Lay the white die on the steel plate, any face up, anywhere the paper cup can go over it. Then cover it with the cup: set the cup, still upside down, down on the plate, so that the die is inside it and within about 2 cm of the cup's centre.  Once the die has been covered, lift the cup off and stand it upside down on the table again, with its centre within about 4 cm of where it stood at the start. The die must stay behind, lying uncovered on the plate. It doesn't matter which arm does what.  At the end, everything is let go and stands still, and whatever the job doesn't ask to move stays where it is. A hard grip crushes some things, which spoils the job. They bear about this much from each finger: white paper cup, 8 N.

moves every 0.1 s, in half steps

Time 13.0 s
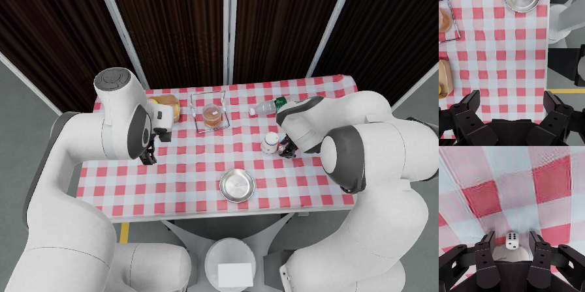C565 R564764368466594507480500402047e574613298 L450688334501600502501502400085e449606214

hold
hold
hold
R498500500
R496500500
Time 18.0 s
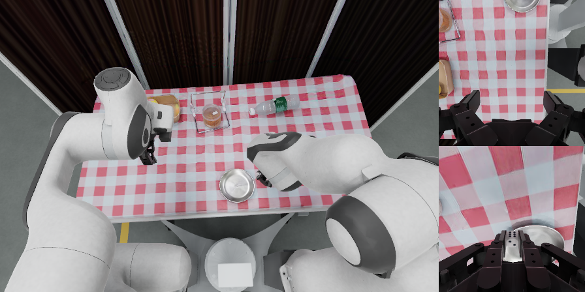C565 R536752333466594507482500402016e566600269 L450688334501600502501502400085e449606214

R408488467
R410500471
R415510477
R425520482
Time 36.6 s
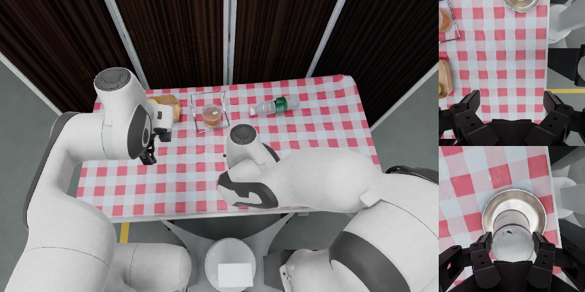C565 R516742329501600499483499402055e564599261 L450688334501600502501502400085e449606214

R500492492504504502500
R500492492
R498494492
R498494492
R498494492
R498494492
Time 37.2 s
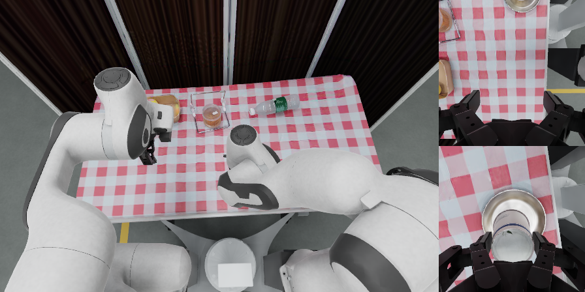C565 R516742328501600499482499402055e564599260 L450688334501600502501502400085e449606214

R500494494
R500494494
R502496496
R502496498
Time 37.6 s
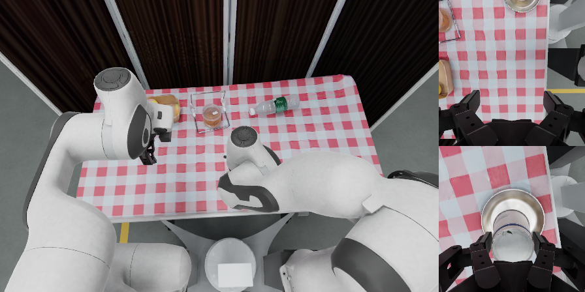C565 R516741328501600500481500402055e564599259 L450688334501600502501502400085e449606214

hold
hold
hold
hold
R500512500
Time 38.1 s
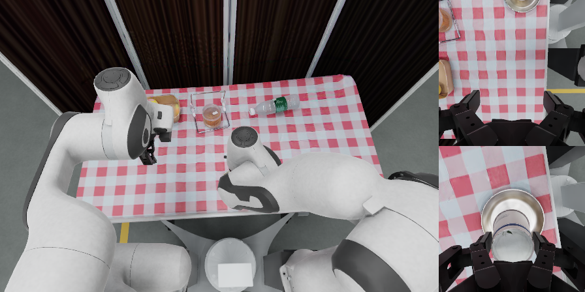C565 R516741328500600500481500402055e564599259 L450688334501600502501502400085e449606214

R500524502
R502534504
R502538504
R502538508
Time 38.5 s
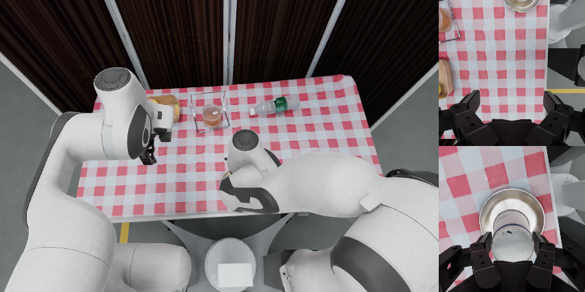C565 R516743327499600501480501402055e564599260 L450688334501600502501502400085e449606214

R501538510
R499536510
R499534510
R499532510
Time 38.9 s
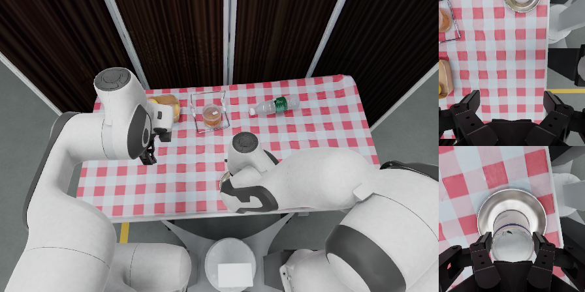C565 R516747327499600501480501402055e563600264 L450688334501600502501502400085e449606214

R499532512
R501526512
R501522512
R501516512
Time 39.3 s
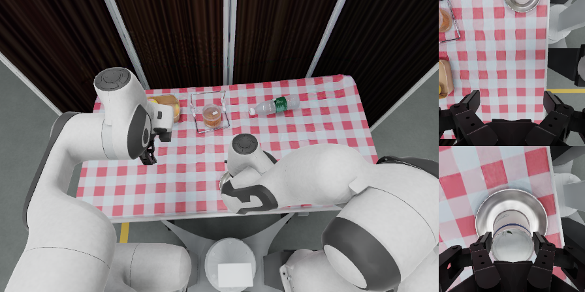C565 R516749327500600501480501402055e562600266 L450688334501600502501502400085e449606214

R499514512
R499512514
R499512514
R499512512498498498530
R499512512498498498530
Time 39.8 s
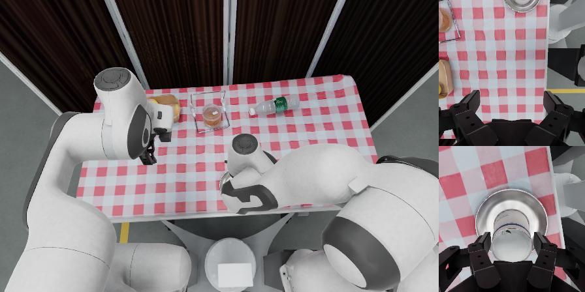C565 R516749327499600501480501402063e562600266 L450688334501600502501502400085e449606214

R499512512498498498526
R499512512498498498517
R499512512498498498508
R499512512
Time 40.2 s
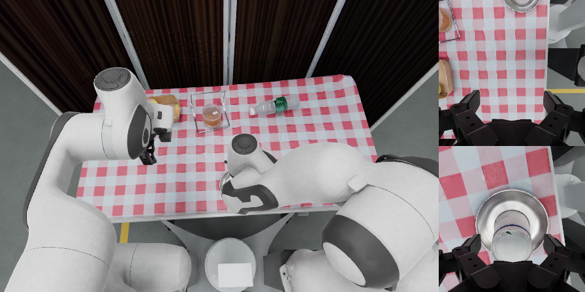C565 R516749327500600501481501402085e562600267 L450688334501600502501502400085e449606214

R497510512
R498506508
R498502506
R500500504
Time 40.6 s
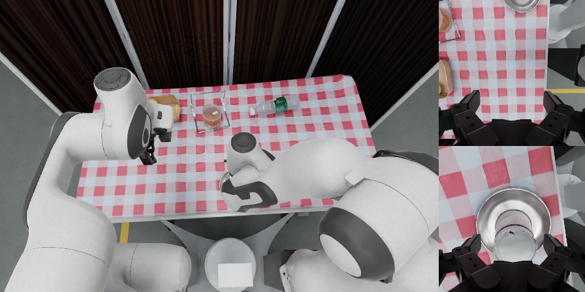C565 R516750328500600500481500402085e562601269 L450688334501600502501502400085e449606214

hold
hold
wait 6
R502500500500500500472
R500500500500500500472
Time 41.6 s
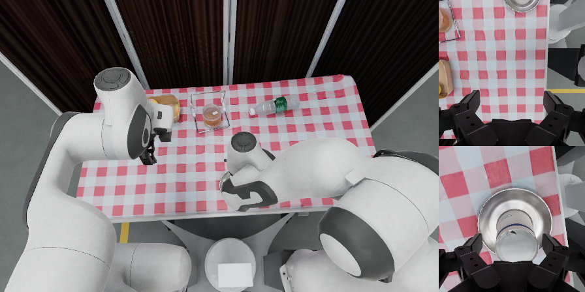C565 R516750329500600500481500402076e562601269 L450688334501600502501502400085e449606214

R500500500500500500476
R500500498500500500486
R500500498500500500495
hold
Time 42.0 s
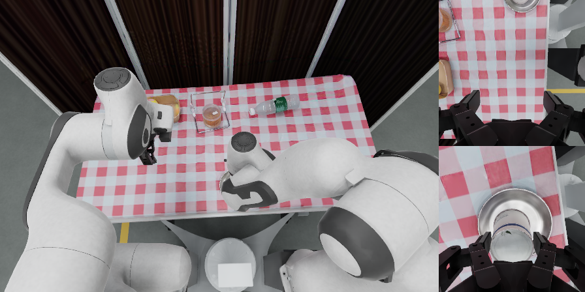C565 R516750329500600500481500402057e562601270 L450688334501600502501502400085e449606214

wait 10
R500506498
R500510498
R500514498
R498516500
R498516502
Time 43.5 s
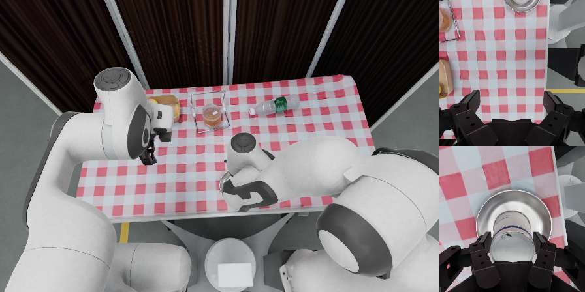C565 R516751328501600500481500402057e562601271 L450688334501600502501502400085e449606214

R496514504
R496510502
R496510502
R496510502
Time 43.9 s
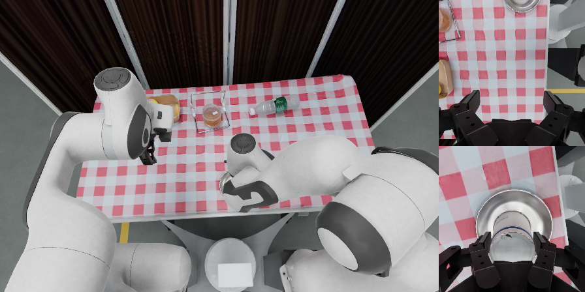C565 R516752328501600500481500402057e561602271 L450688334501600502501502400085e449606214

R498510502
R498510502
R498508502
R498508502
R498508502
R498508502
R498508502
R498508502
R498494502
R498480502
R502452506
R505422510
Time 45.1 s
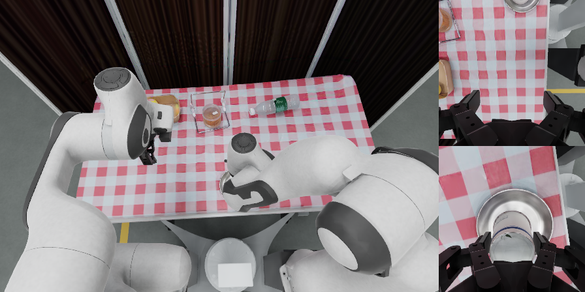C565 R516751329500600500480500402057e562601270 L450688334501600502501502400085e449606214

R526420530
R545426547
R559442558
R570462564
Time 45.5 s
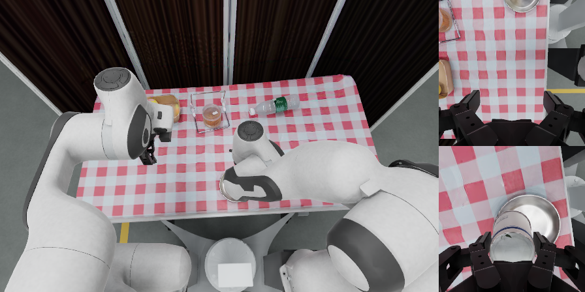C565 R522743336500600502480502402057e564599264 L450688334501600502501502400085e449606214

R572476566
R570484568
R549488549494496500500
R545494551494494500500
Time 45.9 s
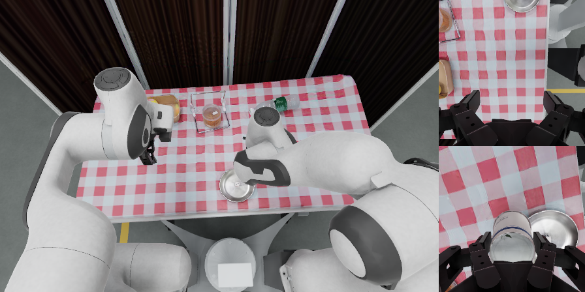C565 R532741345500600502478502402057e567600266 L450688334501600502501502400085e449606214

R547496557494494500500
R556498567496494500500
R547498555496494500500
R551498557494494500500
